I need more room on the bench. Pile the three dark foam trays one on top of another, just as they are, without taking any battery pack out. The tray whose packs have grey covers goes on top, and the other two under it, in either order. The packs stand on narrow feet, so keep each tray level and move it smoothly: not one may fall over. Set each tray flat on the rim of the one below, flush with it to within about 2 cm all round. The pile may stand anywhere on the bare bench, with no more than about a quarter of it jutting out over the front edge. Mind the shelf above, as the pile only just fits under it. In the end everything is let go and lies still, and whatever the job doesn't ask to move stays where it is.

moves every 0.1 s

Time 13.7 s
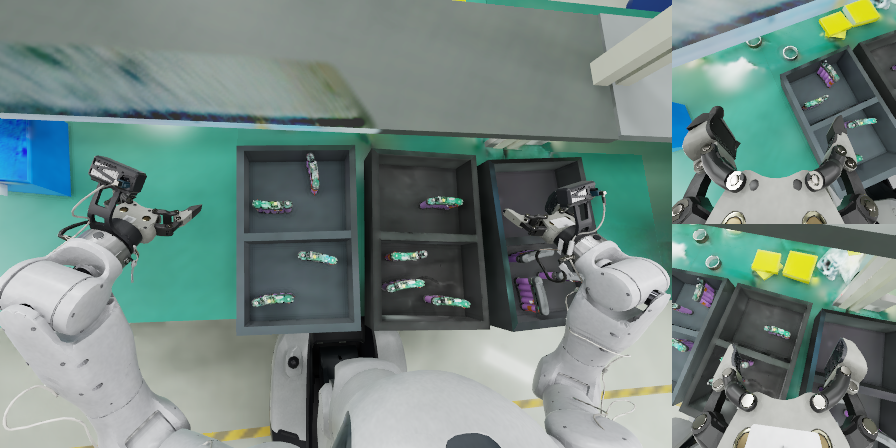C578 R635658293471561574595507531121e659666182 L439649289530559575594496466121e437651174

R503503500497499497500 L501500499499501501500
R506505500495497493500 L503500499
R514510500491494487486e535466505 L510500496496507505489e483476495
R520515500486492482486e544452508 L516501492492511508489e474463496
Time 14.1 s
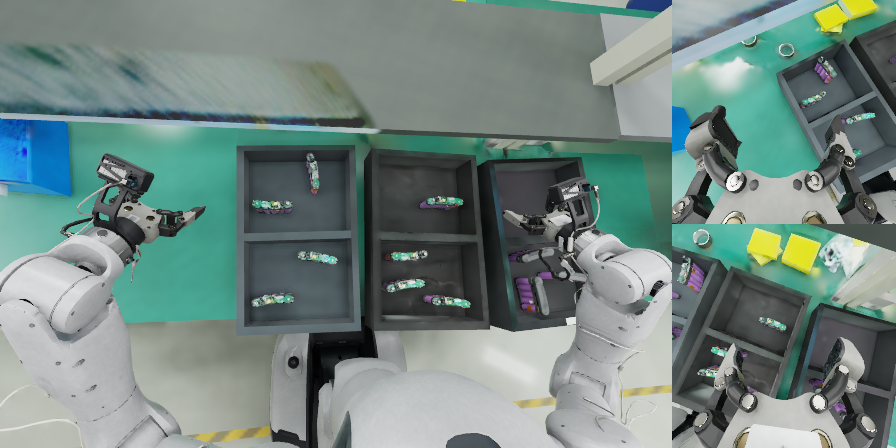C578 R638662293475571566593498537113e666659184 L442649288532563571592498460114e433646174

R532521500483489476478 L524507488488516511479
R535522500482486474485 L532512486486520512484
R540526500481484474478e523454522 L536520487487522512476e478445511
R543527501481482475485e517458523 L537527487487522511483e482442514
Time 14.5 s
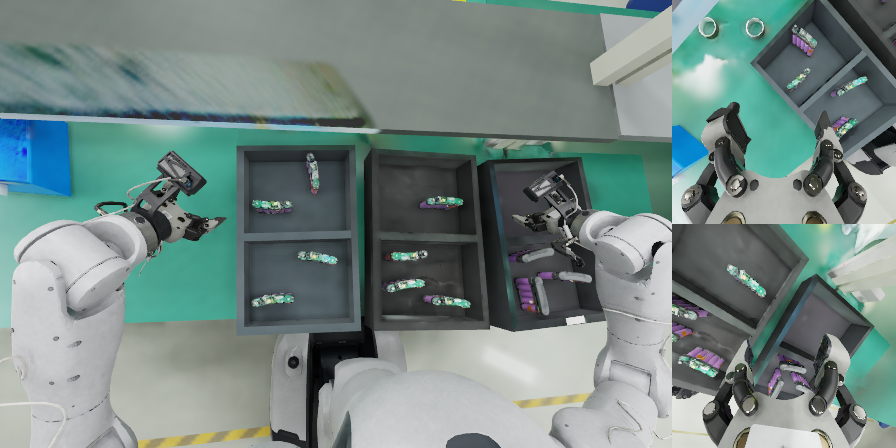C578 R651674292493591541577479560086e676642193 L457655283539579547576501435087e425629178

R550529501482482476478 L536540483486523510475
R548530501483482478485 L536542484487524508483
R547532500484482480479 L541543487488524506476
R547532499485483482485 L544541490489524504484e518521539
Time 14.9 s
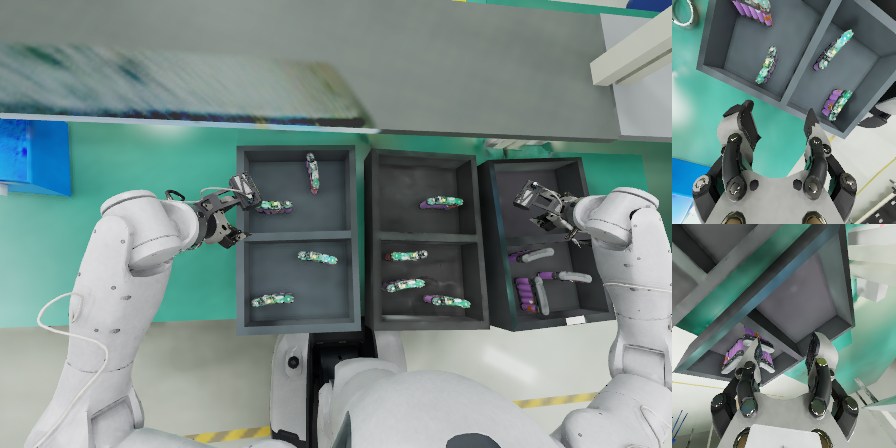C578 R671688292516597520548475584061e677634200 L473673276541590516549493413058e427630189

R543532497487486486482 L544542492492523502483e517516533
R539532495489488489489 L540543493495522502490
R536530493491491492492e507472505 L540545495500519501493
R539526490492493493500 L541545497504517500500
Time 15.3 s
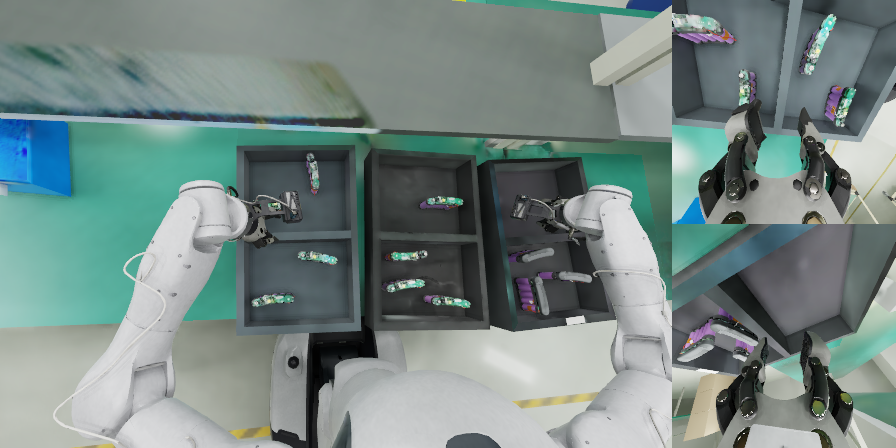C578 R685702291527596510529482594045e677630203 L489691275540591501521492403044e434638200

R543519488494494494500 L537543496504514500500e508503513
R542516485495494496500 L531542496503511500500
R537512485495493499500 L517532498502507501500
R534510485494492501500 L512525498500503501500
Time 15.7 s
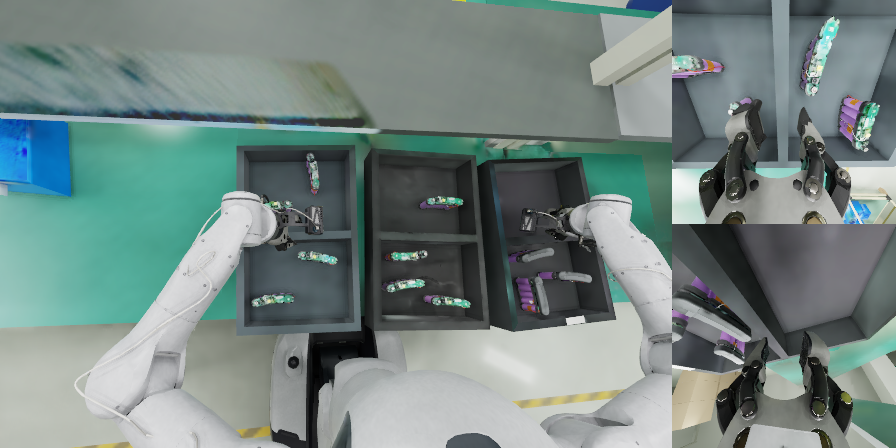C578 R699710285528596506518489598045e679618205 L500706274540592500508496400044e437639204

R533505486494491502500 L506514500
R530502487493489503500 L503507499
R526500488493488503500 L500503500e496490504
R523499489493489503500 Le495487505
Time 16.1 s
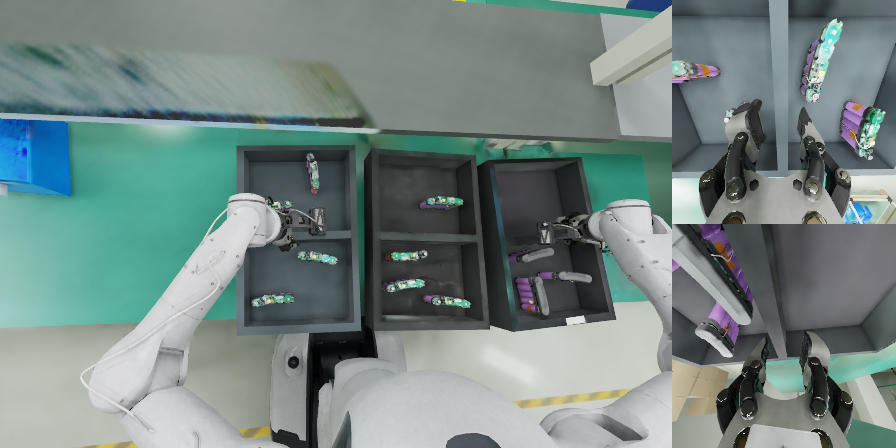C578 R710712280522598500502499600045e678611209 L502709273541591499508496400044e438639205

R515500492495492503500 L497500501
R511499495497495502500
R505499498e496492508
R503499500e497493506 Le498494502
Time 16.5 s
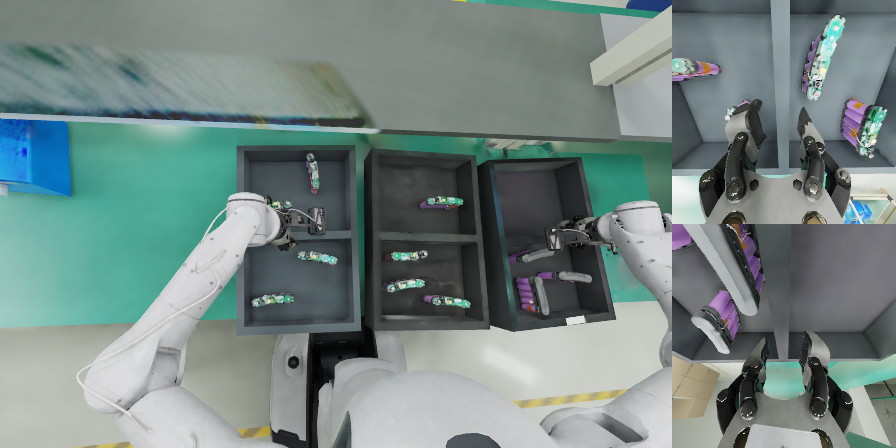C578 R713713277518598498496503600045e676610212 L502709274540592499508496400044e437638206

R503497501 Le498494502
R501498502
hold
hold
hold
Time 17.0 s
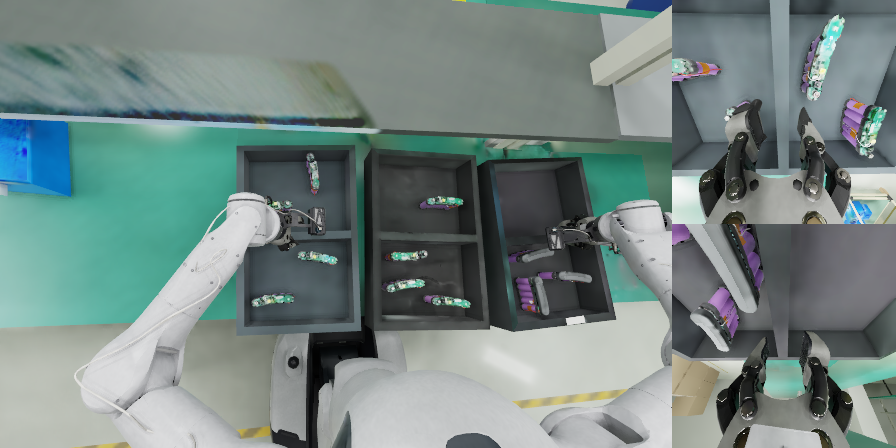C578 R713712278519598498495503600045e676609212 L501709274540592499508496400044e437637206

hold
hold
hold
L501503500
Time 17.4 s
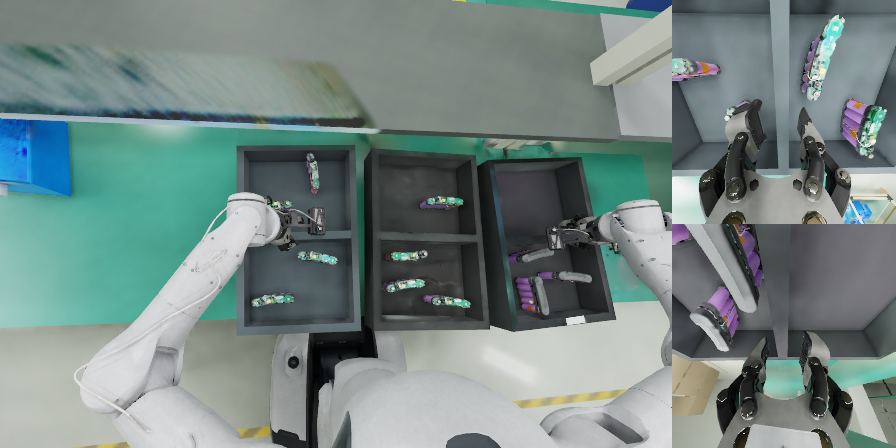C578 R713712278519598498495503600045e676609212 L501709274540592500508496400044e437636206

L502506500
L504513498
L505520498e504501504
L504525498e505502506
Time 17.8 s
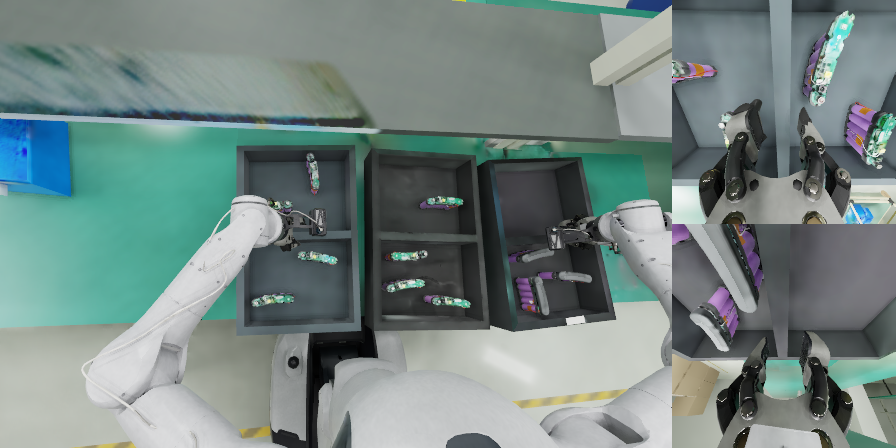C578 R713712278519598498495503600045e676609212 L503715274540591500508496400044e438638207

L501527498
L501527498
L502528497
L501524498e506502506
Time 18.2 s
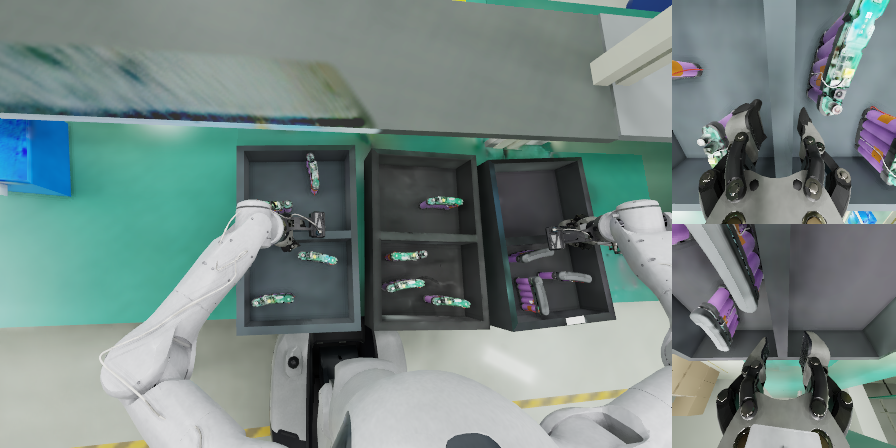C578 R713712278519598498495503600045e676609212 L503725274540592500508496400044e440641208

L501521498e504498508
L499514499
L501509499
L502505499500501500460
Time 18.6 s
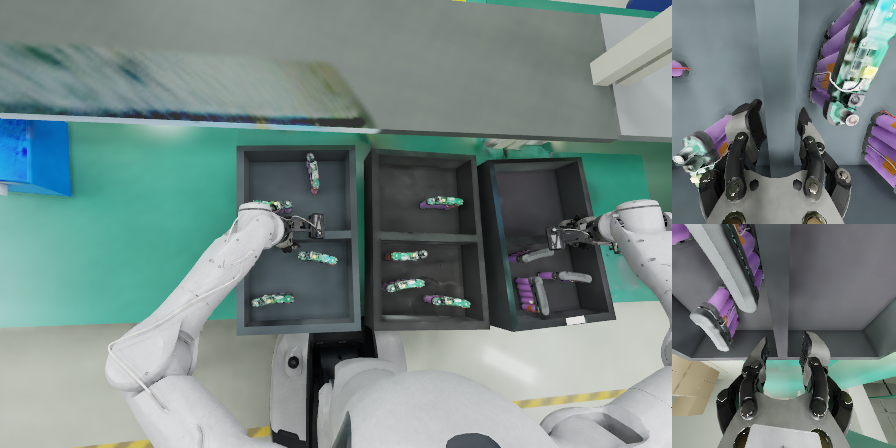C578 R713712278519598498495503600045e676609212 L503731274540592500508496400037e441640210

L501503498500500500460e499493506
L501501498499500499470e498490506
L500501499500501500476
L500499499500501500476
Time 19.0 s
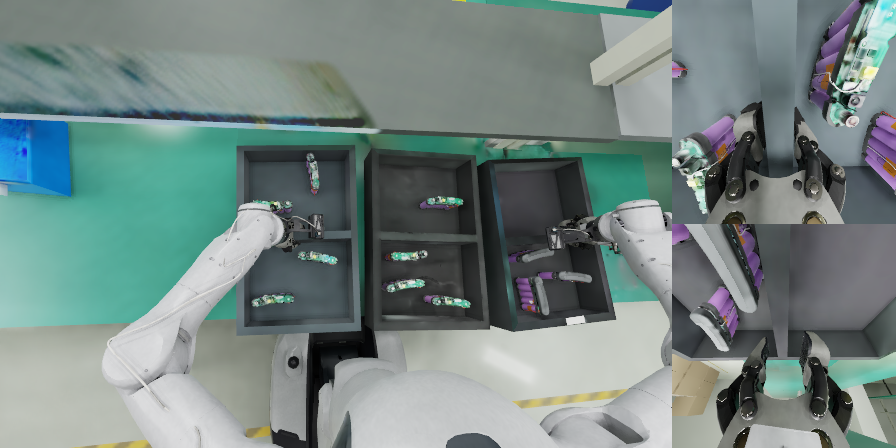C578 R713712278519598498495503600045e676609212 L503731274541591500508496400025e441638211

L501498499500500501476
L501495499
L501493499e497487506
L501490500e496484506
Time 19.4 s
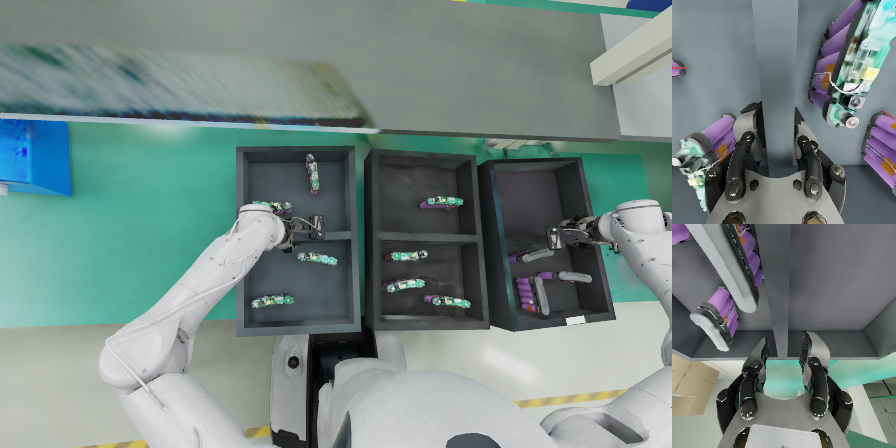C578 R713712278519598498495503600045e676609212 L502731273539592499508495400025e440637212

L501488501
L503485504
L505483506501500497490
L507481508502500497490
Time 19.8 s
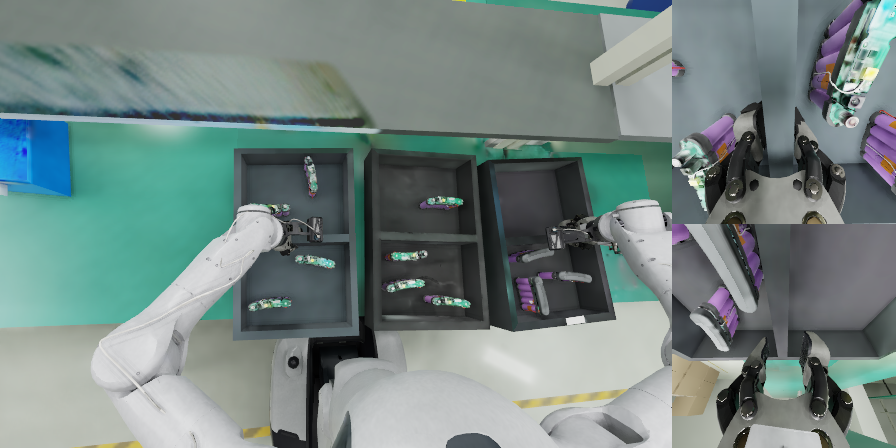C578 R713712278519598498495503600045e676609212 L501729271538593497508494400025e439634212

L508479509502500497490e497485505
L508475510502500497490e496483506
L507473510503500497490
L506473510503500497490
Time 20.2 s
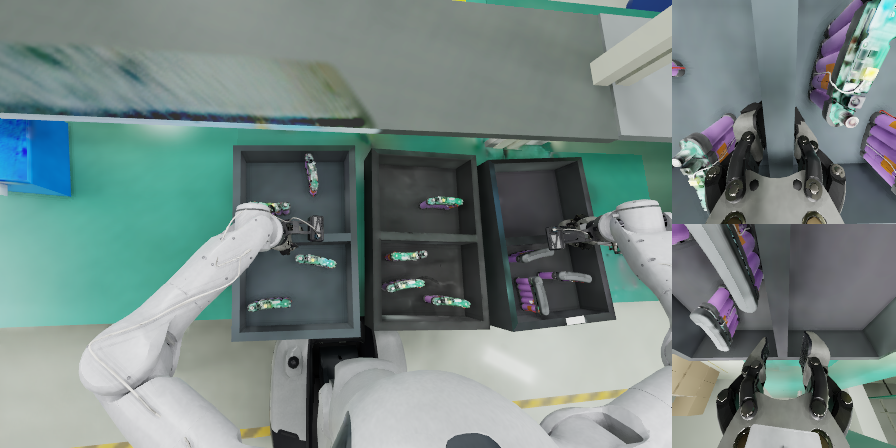C578 R713712278519598498495503600045e676609212 L501724271538592498508494400025e438630212

L507474509502500497490
L508476509502500497490
L508477510502500497490
L507482510502500497490e499489504
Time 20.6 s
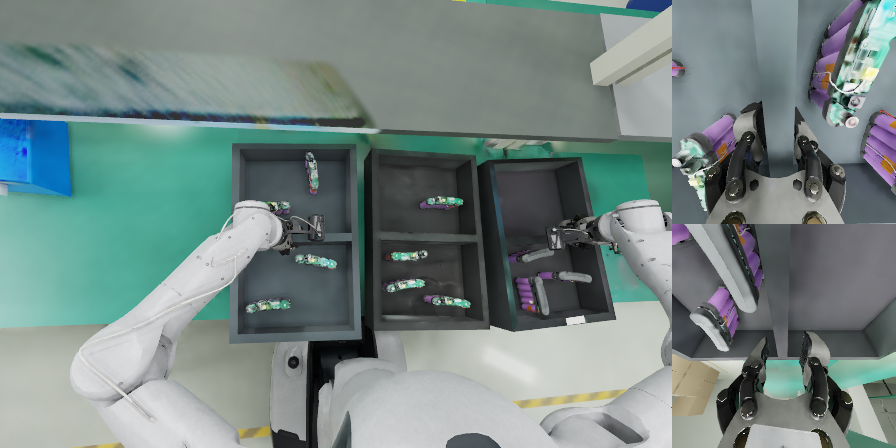C578 R713712278519598498495503600045e676609212 L501720271538592497507494400025e437628212

L507485510503499497490e499490504
L507487509502499497490
L507489507502500497490
L507489507502500497490
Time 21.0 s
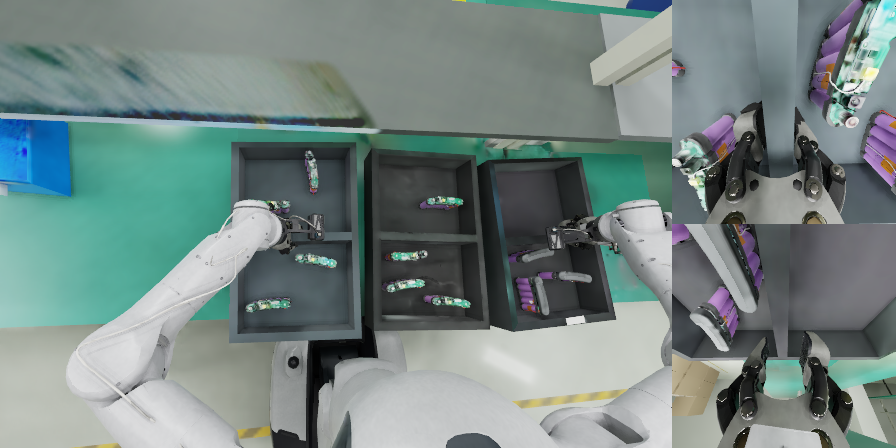C578 R713712278519598498495503600045e676609212 L501719271538592498507495400025e436627213

L507489508502500497490
L506491506
L503495504
L502497502
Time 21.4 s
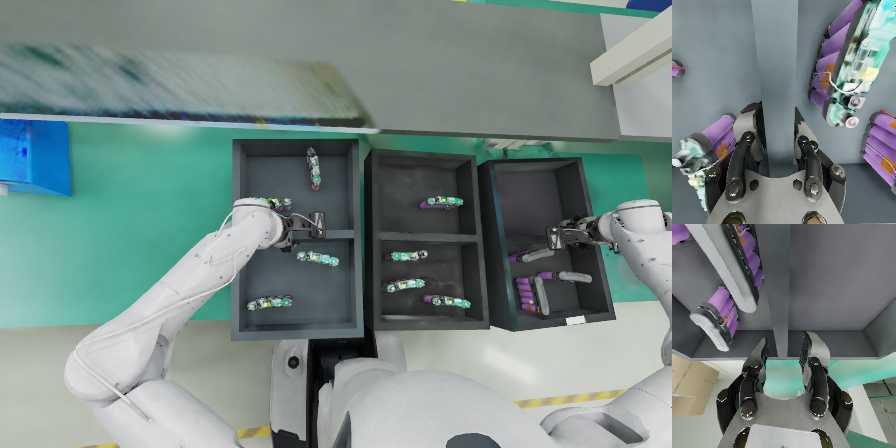C578 R713712278519598498495503600045e676609212 L502717273540592499507496400025e436626213

L502497502
L501498501
hold
hold
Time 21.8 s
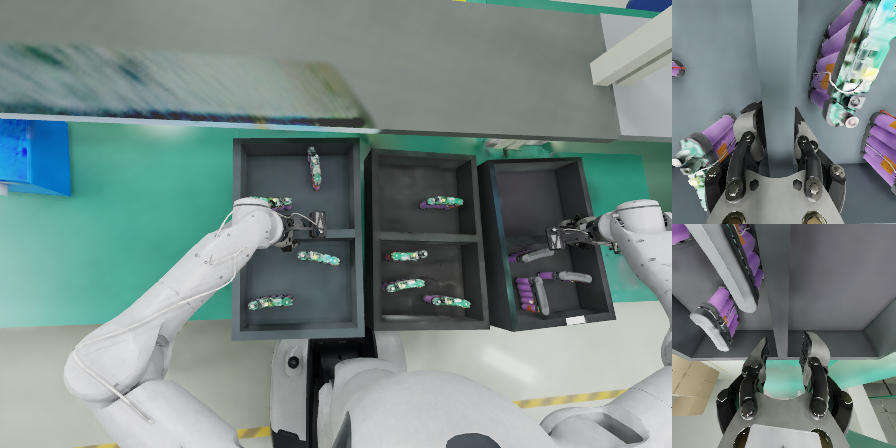C578 R713712278519598498495503600045e676609212 L503717273540591499507496400025e436626213

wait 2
L500499500
L500498500
L500491500
L500486501
L501477502500500501490
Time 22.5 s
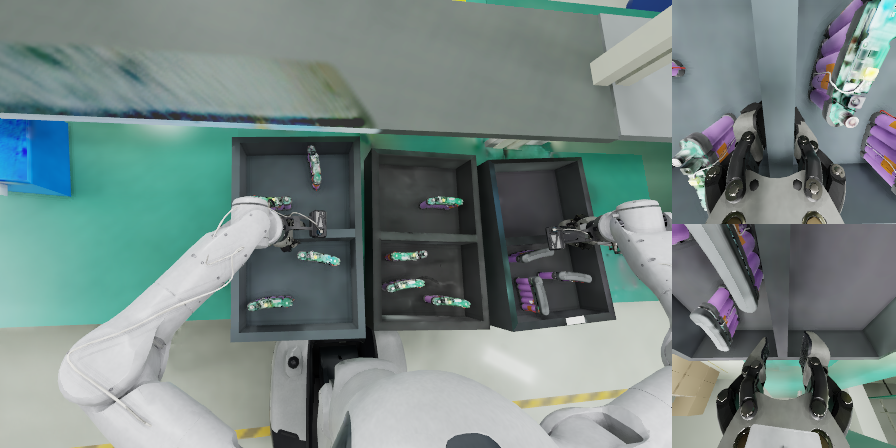C578 R713712278519598498495503600045e676609212 L503713273540592499508495400025e435624213

L502470502
L507466501500500501490
L511465502e499482505
L520469501500501501490e504485509
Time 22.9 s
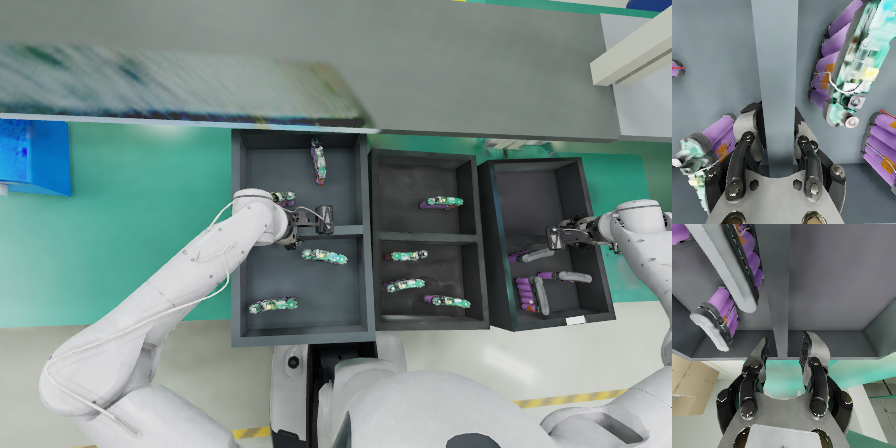C578 R713712278519598498495503600045e676609212 L506700273539592499508495400025e435619214

L525474500
L535485498
L543491497
L549496497500502501490
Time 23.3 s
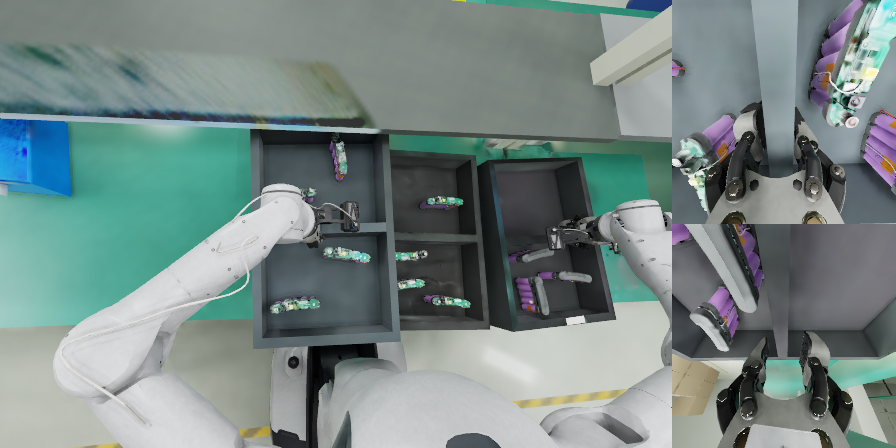C578 R713712278519598498495503600045e676609212 L521693274538592499508495400025e440617221

L553499496
L555501496500502500490
L555502497e536516523
L553503497500502501490e539518521
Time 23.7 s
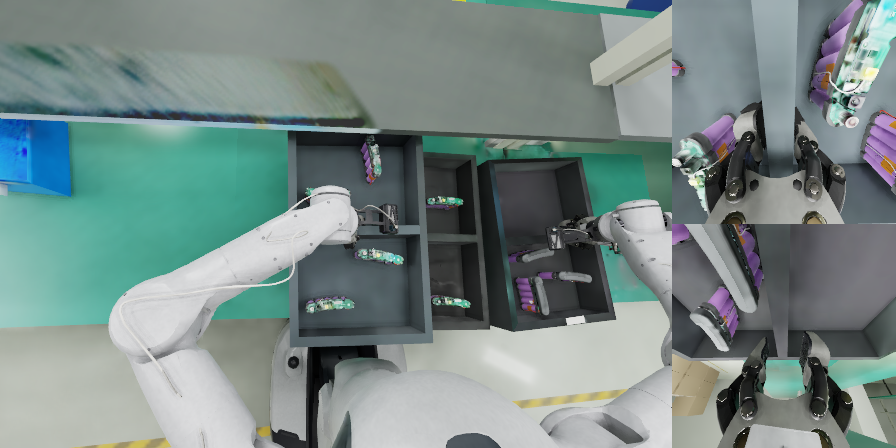C578 R713712278519598498495503600045e676609212 L543693274538593498506496400025e453621231

L555503497
L553503497499502500490
L549503498
L539504499
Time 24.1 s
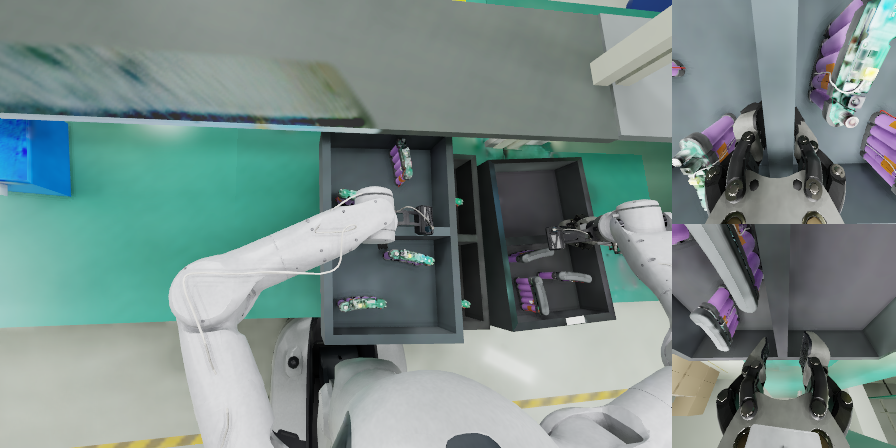C578 R713712278519598498495503600045e676609212 L564694273538592497505495400025e469625238

L532504499e529511505
L522504499500501501490e521510502
L517503498
L509501499
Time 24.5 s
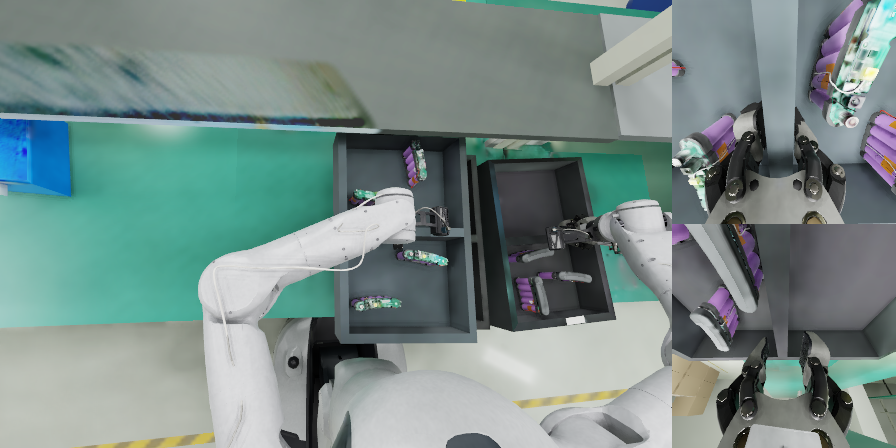C578 R713712278519598498495503600045e676609212 L572695273538593497504495400025e477628240

L504501500
hold
hold
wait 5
R501503499 L502500500
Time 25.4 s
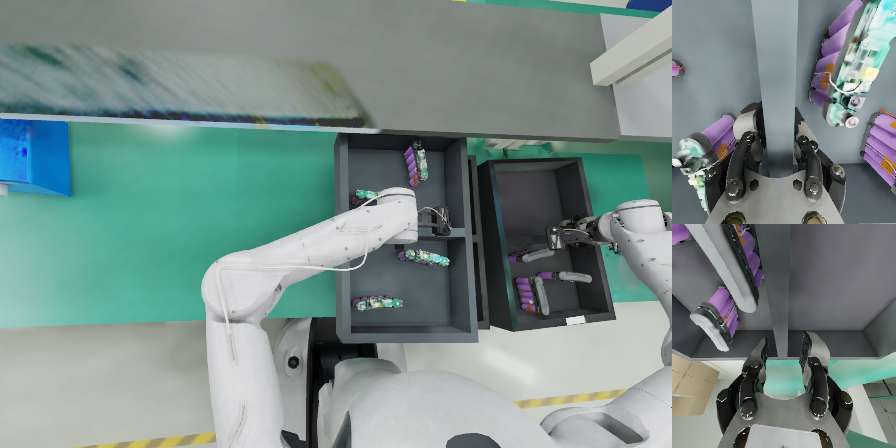C578 R713712278519598498495503600045e676609212 L573695274537593497504495400025e478628240

R502505498 L503500499
R503513496 L510500499
R503519496 L517500500
R502525496 L527500499
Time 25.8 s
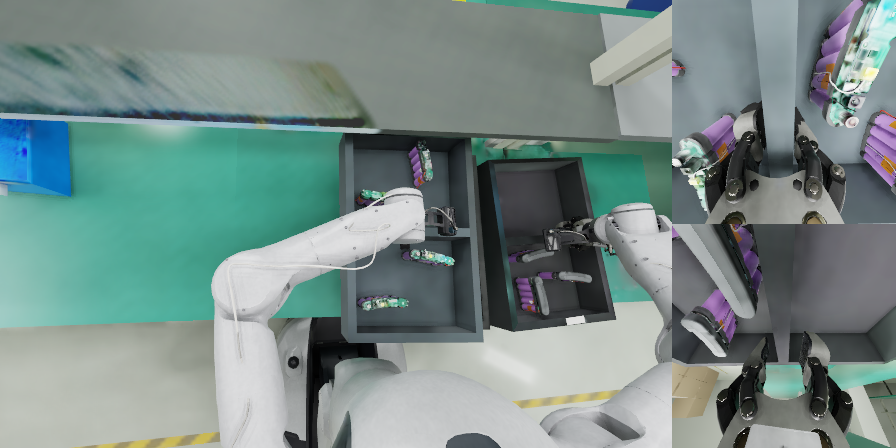C578 R714717277519598499495502600045e675612214 L578696274537593497504495400025e483628241

R501528497e490513515 L534499499
R500529497e489514516 L538499500
R502528496 L539499500
R501525497 L536499500
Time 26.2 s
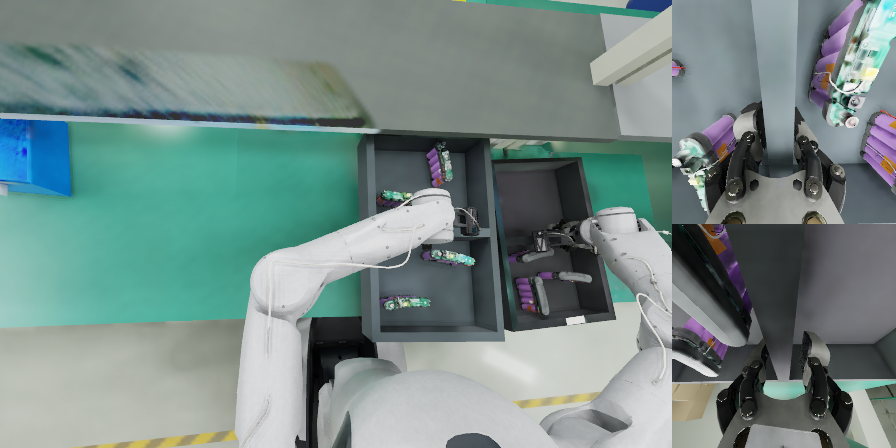C578 R715728277519598499495502600045e671618219 L593696274537593496504494400025e497628241

R500523497 L534499500e535503494
R499516499 L526501501e526504494
R499511498 L519504499500500499490
R500506498500500500460 L509509499
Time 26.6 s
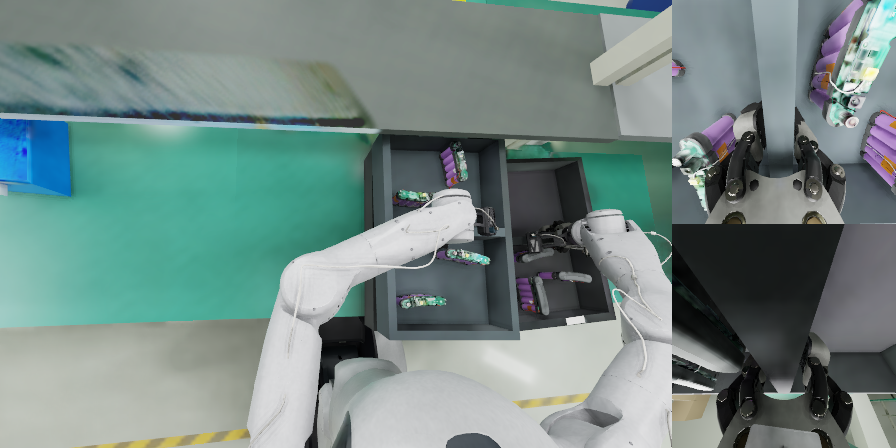C578 R715733277519598498495503600038e668623221 L603696274538592497504495400025e507629240

R500504497500500500460 L503511499501500499490
R500502498500500500469 L499512499
R499500500500500500473 L499511498500501499490
R499498500500500500473 L500509498
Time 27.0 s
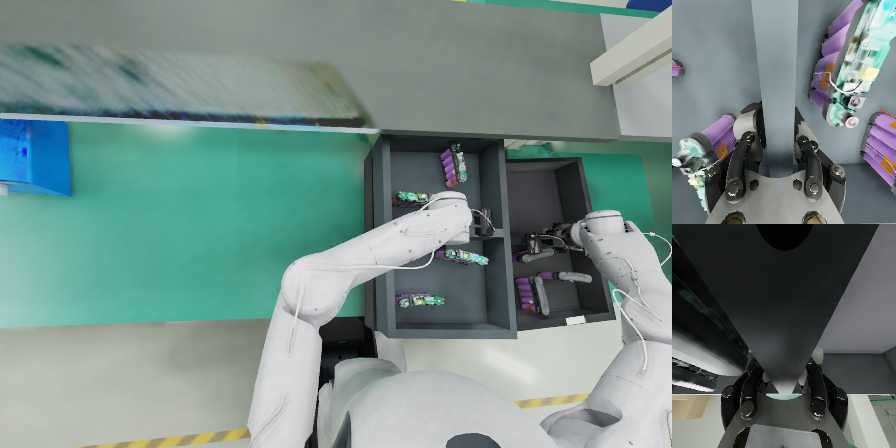C578 R715734276520598498495503600028e669623221 L603699274540592498504496400025e508631239

R499496500499500500473 L499508499
R499494500498501501490 L499507500
R500492501498501500490 L500505499
R502490502498501499490 L501504498500500500520
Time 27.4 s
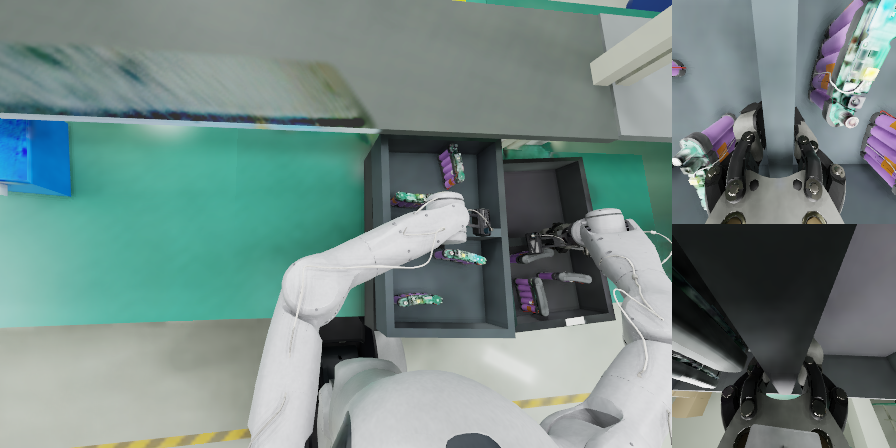C578 R714733275519598495495506600028e668622221 L603701275540592498504496400026e508631239

R502489502498501499490e495494507 L501504497500501500520
R503488502498501499490e496492507 L498504497500501501516
R505486503 L492510497500500503500
R505486503 L492503498500500503500
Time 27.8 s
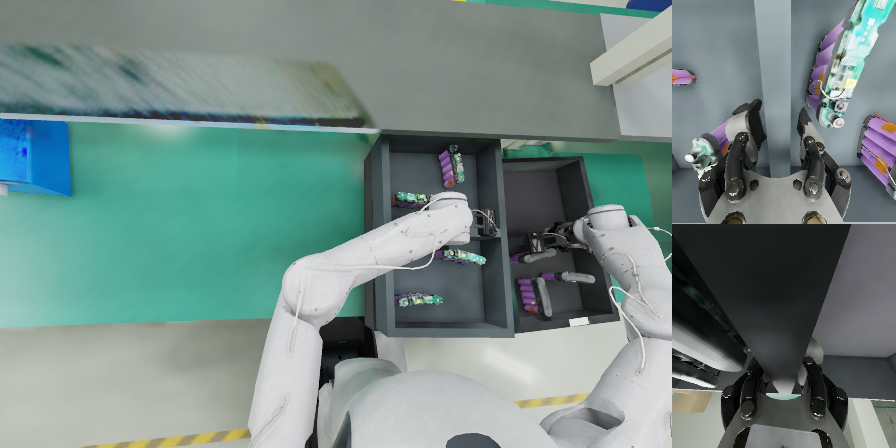C578 R713730275519598492495509600028e667620223 L605698274543590498503496400043e508631239

R503487502499501500490 L492496498500500503500
R504490501 L491486499
R505491502 L490480499500500503500
R505493503 L483477500
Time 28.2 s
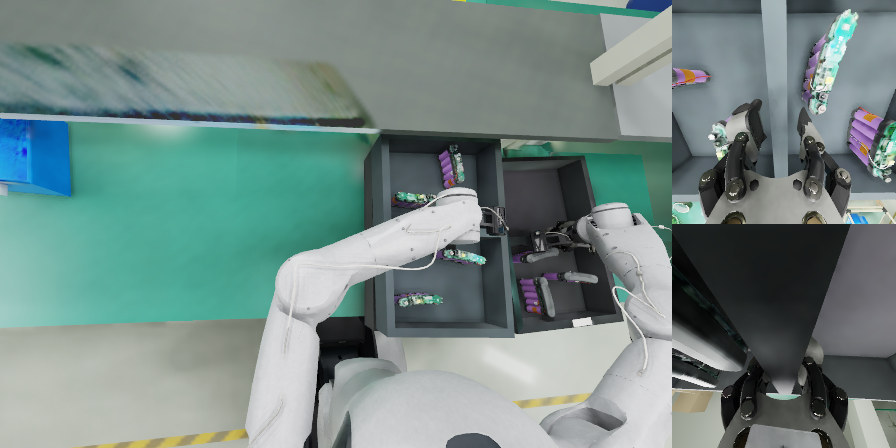C578 R713728275518598491496510599028e667618223 L604687274543590498503496400043e504627241

R504494502 L475479500
R504496501 L460487501500500503500
R504496501e497494504 L451493501499500503500
R504496501e497494504 L439500501499499503500
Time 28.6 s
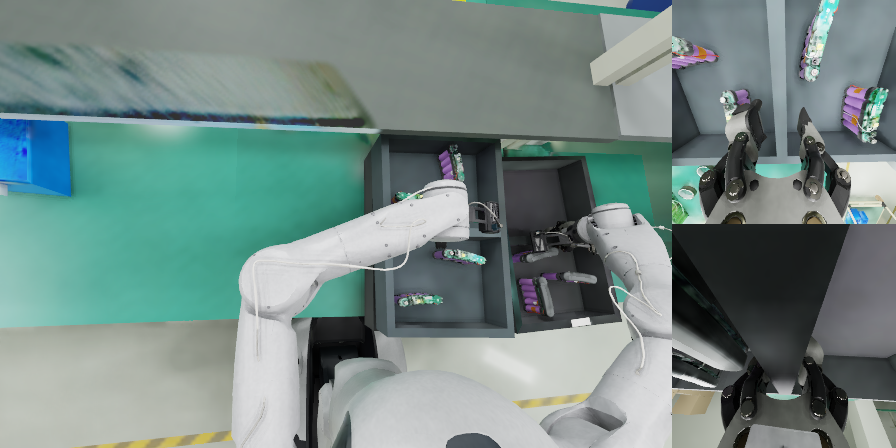C578 R713728275518598491496510599028e667618224 L591677274543590498502497400043e490624242

R505494502 L434503500500499503500
R503496503 L430506499499499504500
R501498502 L430507498498500503500
L430506499499500503500
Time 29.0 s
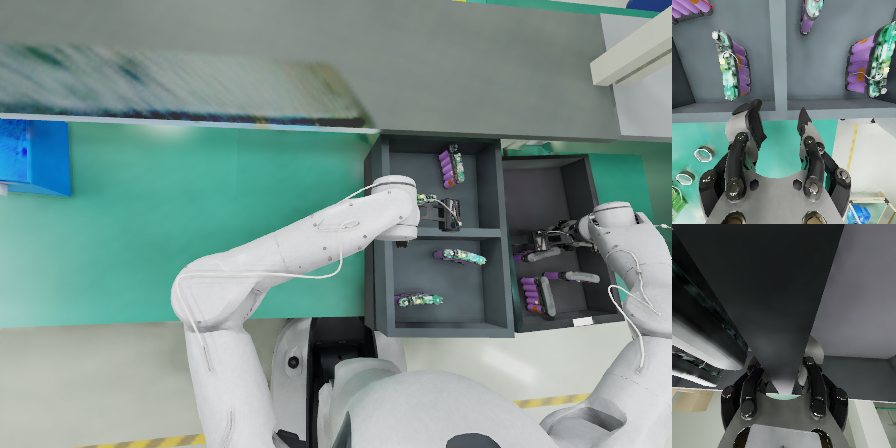C578 R714727275519598491496510599029e667618224 L565674274543590499502497400043e468623238

L430507498499499503500e446490480
L431506498498499503500e450488477
L430506499498499504500
Re497495504 L431505499498498503500
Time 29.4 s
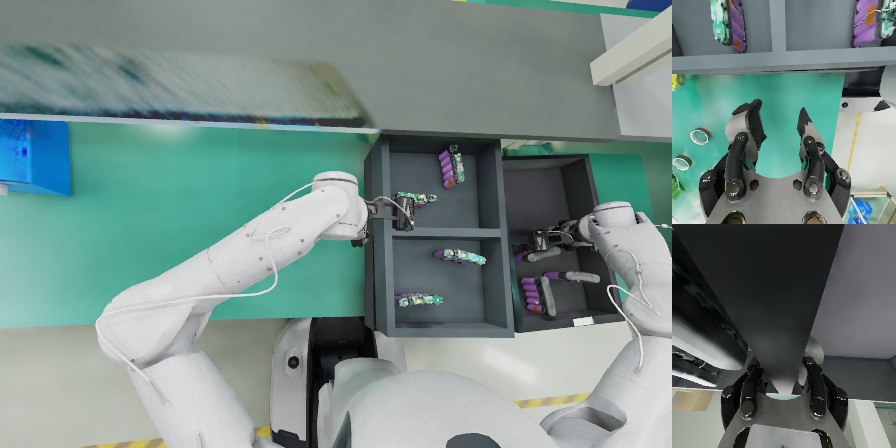C578 R714727276519598491497509599029e666618224 L540671274542591499502498400043e448618228

Re497495504 L431505497498499503500
L432505497498499503500
L434505497497498502500
L442506497497498502500
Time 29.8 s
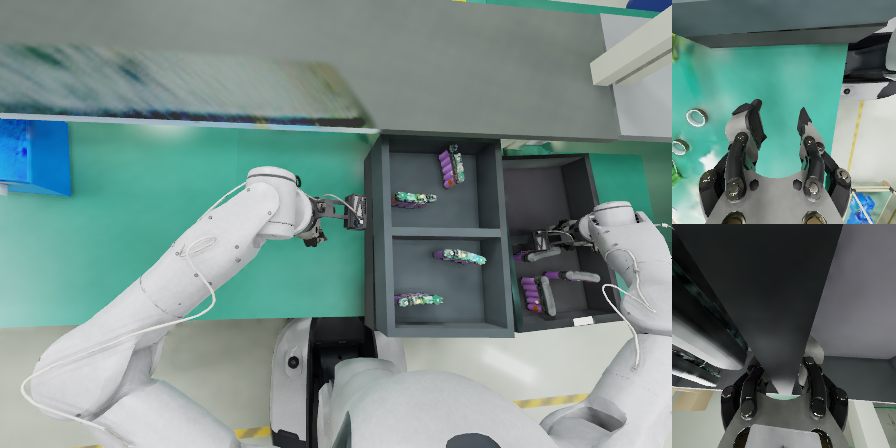C578 R714727276519598491496510599029e666617225 L515668273542591499501498400043e435614215

L450508497497498502500
L465509496497498502500
L474510496497498502500
L485511495497499502500
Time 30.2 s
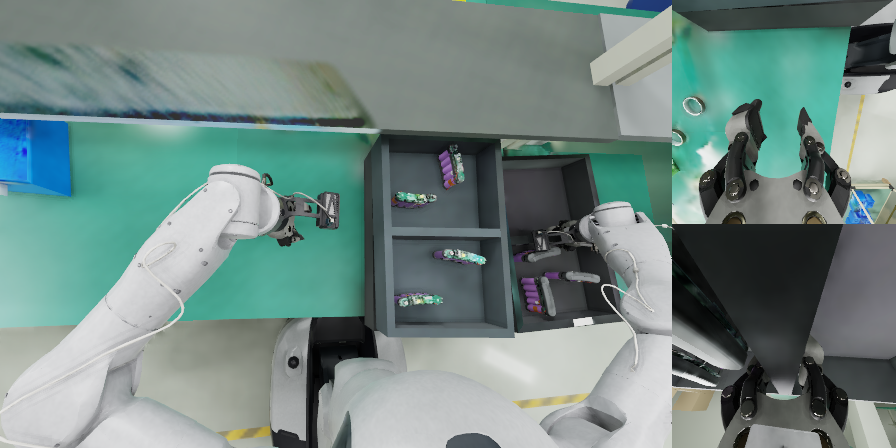C578 R714727276519598491497510599029e665617225 L504667273542591499502498400043e431613209

Re498496503 L491512495497499502500
Re498496503 L495512494497500502500
L495512495497499502500
L494512495497499502500
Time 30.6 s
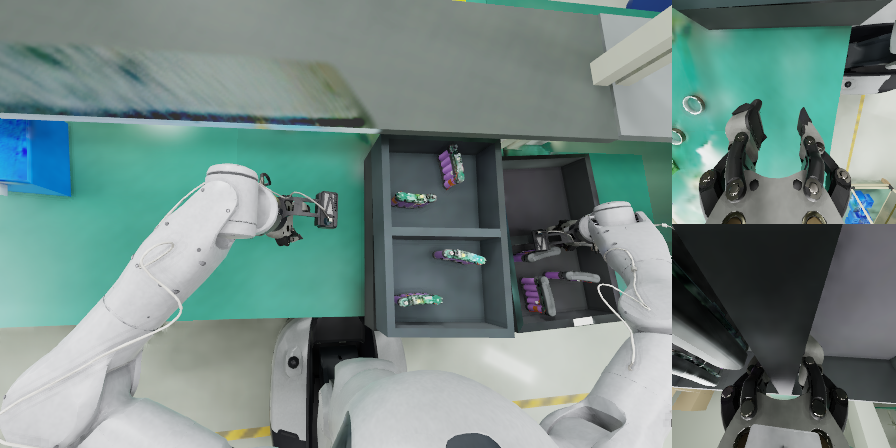C578 R714727276519598491496510599029e665617226 L504668273542591499503498400043e431613209

L494512494497499502500
L495509496
L497505498
L498503499
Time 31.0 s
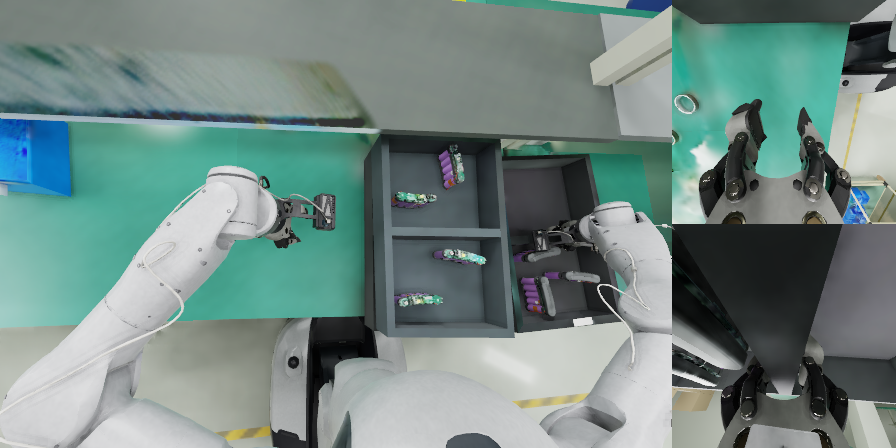C578 R715727275519598491497510599029e665617226 L502670272540591498503496400043e431613209

hold
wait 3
R500499500
R500497500
R500490499
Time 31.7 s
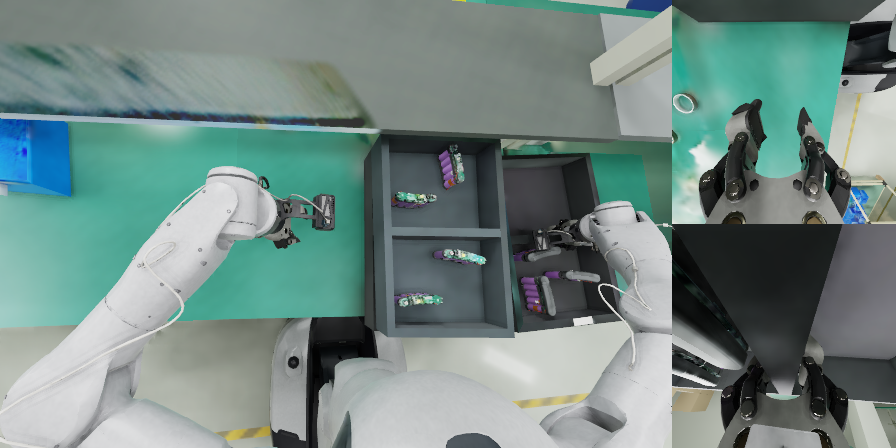C578 R714726276519598491496510599029e665615226 L502670272540592497503496400043e431613209

R500484499
R502474499
R501467500
R501463501
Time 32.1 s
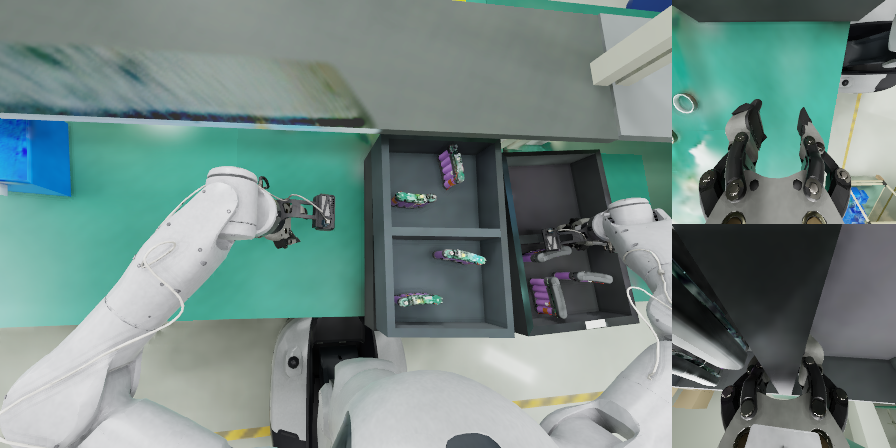C578 R715715275519598491496510599029e667606224 L502670272540592497503496400043e431613208

R500462502
R499461502e498470496
R499461502e495471498
R500460502499499500490
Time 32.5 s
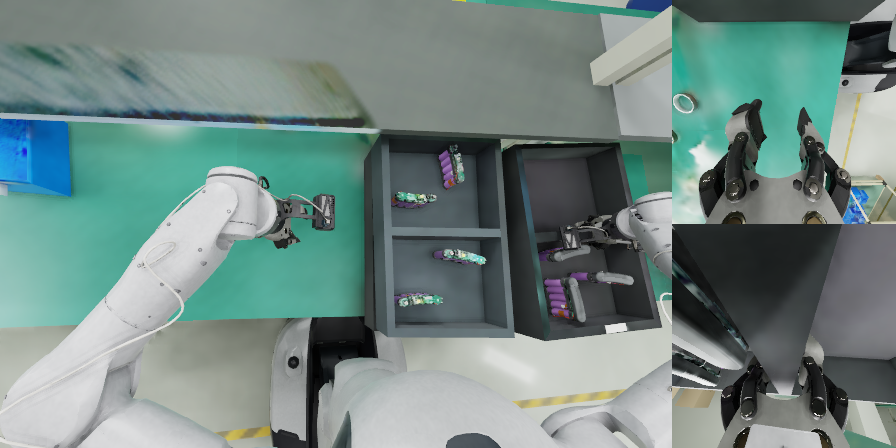C578 R715700275518598490497510599029e667595221 L502670272540592497503496400043e431613208

R500460503
R499461503
R499461503
R498461503e486475503
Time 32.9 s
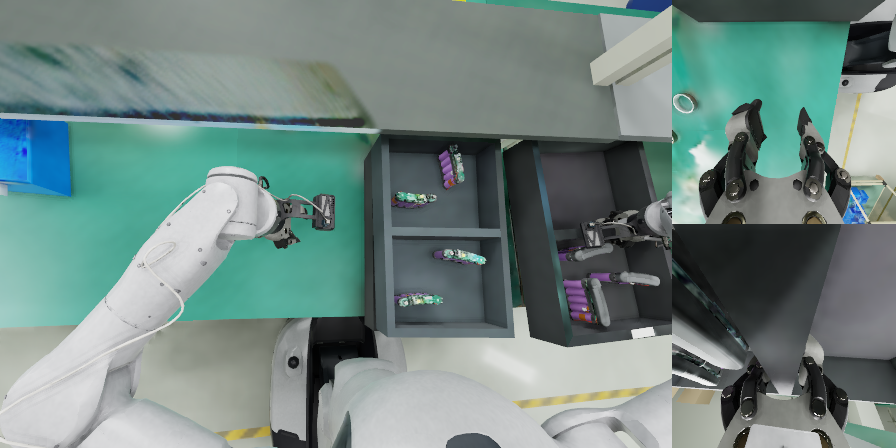C578 R715686275517598490497511599029e666586219 L502670272540592497503496400043e431613208

R497461504e482475506
R492466503499499499490
R487472503
R472483503
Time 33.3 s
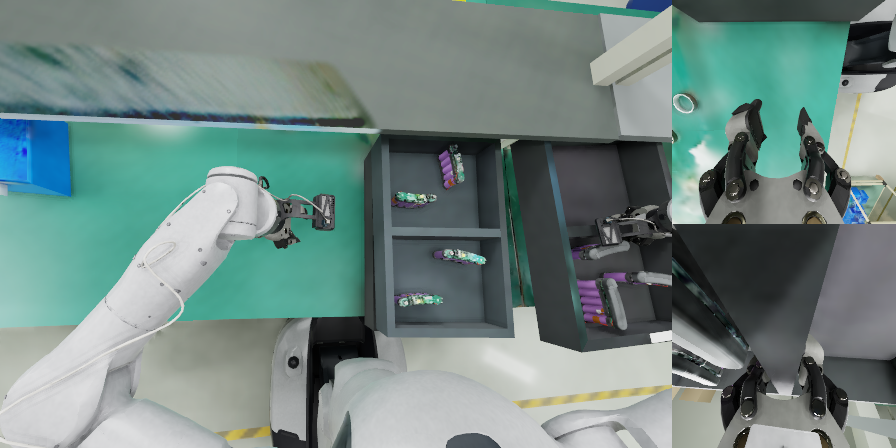C578 R710674275518598489497511599029e660577219 L502670272540592497503496400043e431613208

R464490504500500500490e479476502
R452495504e473474505
R447496503499500499490
R444496502
